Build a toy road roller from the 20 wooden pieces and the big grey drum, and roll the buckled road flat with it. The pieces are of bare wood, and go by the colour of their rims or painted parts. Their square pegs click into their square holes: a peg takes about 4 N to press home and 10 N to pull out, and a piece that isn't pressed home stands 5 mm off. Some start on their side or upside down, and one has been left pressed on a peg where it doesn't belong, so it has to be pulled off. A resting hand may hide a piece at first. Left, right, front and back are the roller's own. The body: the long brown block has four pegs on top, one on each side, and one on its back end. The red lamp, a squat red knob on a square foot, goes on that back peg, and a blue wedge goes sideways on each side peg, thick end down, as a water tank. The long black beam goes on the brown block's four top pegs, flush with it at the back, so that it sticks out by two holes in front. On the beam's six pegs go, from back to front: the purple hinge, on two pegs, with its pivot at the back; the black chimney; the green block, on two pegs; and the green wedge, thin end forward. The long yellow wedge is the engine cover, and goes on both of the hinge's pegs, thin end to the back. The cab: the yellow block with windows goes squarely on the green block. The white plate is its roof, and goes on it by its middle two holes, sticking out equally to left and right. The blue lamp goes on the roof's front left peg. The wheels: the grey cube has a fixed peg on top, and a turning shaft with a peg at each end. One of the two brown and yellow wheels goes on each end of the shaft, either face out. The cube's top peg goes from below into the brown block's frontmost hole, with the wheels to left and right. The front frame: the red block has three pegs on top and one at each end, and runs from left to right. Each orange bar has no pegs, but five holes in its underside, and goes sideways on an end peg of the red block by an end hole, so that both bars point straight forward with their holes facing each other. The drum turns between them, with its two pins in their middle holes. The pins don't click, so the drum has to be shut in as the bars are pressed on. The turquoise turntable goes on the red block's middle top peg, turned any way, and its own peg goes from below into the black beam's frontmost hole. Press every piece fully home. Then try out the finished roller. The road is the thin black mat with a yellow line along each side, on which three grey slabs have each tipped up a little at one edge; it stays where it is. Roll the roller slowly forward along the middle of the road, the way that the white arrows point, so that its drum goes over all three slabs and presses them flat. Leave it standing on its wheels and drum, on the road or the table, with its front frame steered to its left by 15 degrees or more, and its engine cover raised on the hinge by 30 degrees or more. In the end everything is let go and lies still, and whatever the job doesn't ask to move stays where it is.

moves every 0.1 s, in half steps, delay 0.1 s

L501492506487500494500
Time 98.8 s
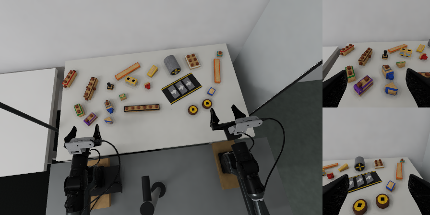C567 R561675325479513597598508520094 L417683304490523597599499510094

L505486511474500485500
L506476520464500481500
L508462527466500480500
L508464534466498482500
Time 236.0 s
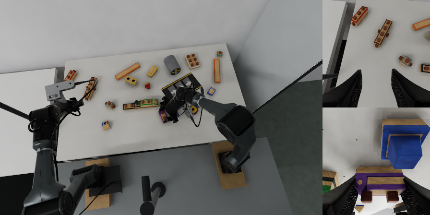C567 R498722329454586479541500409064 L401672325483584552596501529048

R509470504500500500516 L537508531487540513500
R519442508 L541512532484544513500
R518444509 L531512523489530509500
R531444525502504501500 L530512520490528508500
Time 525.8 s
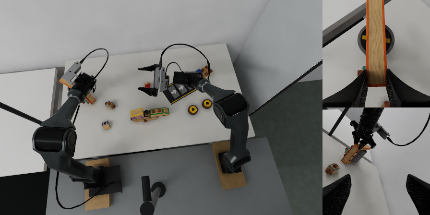C567 R471675360402508518508432573088 L399695352456586525549500587031

R534492590479546496500 L499494502501500503490
R543490588476546496500 L499496502
R548492584476546496500
R551494579475544498500 L497498501499500502519
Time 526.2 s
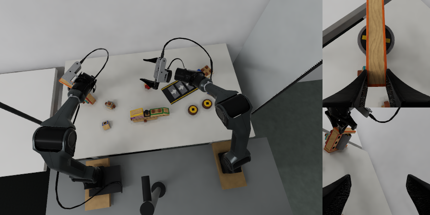C567 R475676373409515539523440577088 L399695352455586525549500587031

R556494575477544499500 L497498501499500502519
R559496570477544499500 L507472497499500502516
R562496565477542499500 L516440494
R567496558476542501500 L524416489
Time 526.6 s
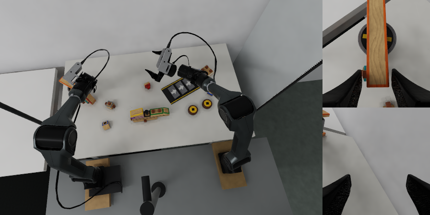C567 R484677386421523557541450576088 L399695351454586522548503588048

R570496553476542501500 L530402487507502497500
R572498547477540502496 L522426488507500497500
R574498544477540502500 L514452493507500497500
R576500538477540502493 L508472498
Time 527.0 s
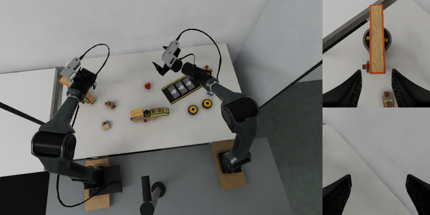C567 R494678395437533570559462571086 L402685350454586523548503588048

R576502533476540503494 L506478502
R576502526476538503492 L505478503
R579504521477538502495 L505478503
R578506516477536502493 L505482503
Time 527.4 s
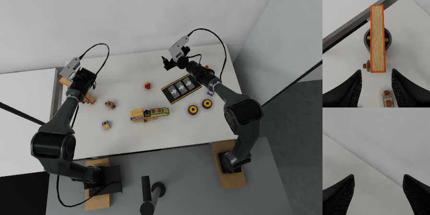C567 R506681401454543578576474560076 L403684349454586523548502588048

R579508511477536502495 L503488502
R579510504477536502492 L502494501
R579510500477534502494
R578512494478534500492
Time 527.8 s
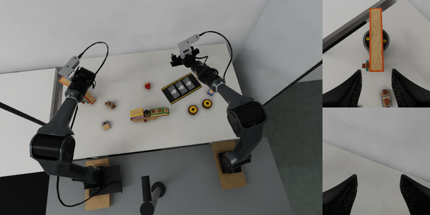C567 R520684402471555579590488541066 L403682350455586525548500588048

R578514491478534500495
R578516484477534499493
R576516479477532499495
R575518473477532499493
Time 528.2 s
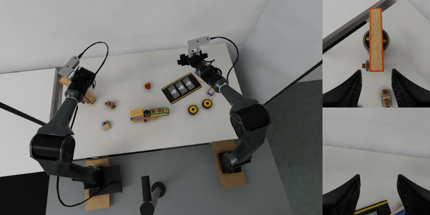C567 R530687401483564575597497524058 L403682350455586525548500588048

R575520470475532498495
R573522466475530498500
R571524461473530497500
R570526455473530497500
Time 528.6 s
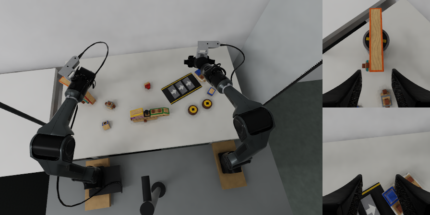C567 R540691395494575566600506502053 L403682350455586525548500588049

R568530451472530496500
R567534446473530494500
R567536441471528493500
R567540439471528493500
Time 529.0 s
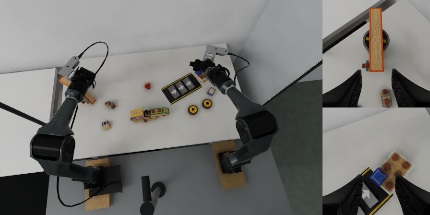C567 R548696387501585553597512480053 L403682350455586525548500588049

R567544434469528492500
R565550435471528490500
R561550440472524488500
R556546448476518486500
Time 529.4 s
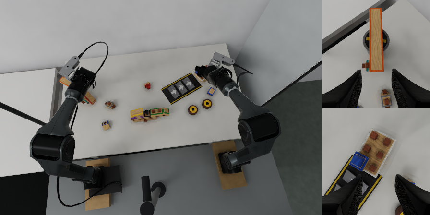C567 R554702378505592539591512460053 L403682350455586525548500588049

R546530463484508485500
R544526467485504483500
R543524468486502481500
R544526467486502481500
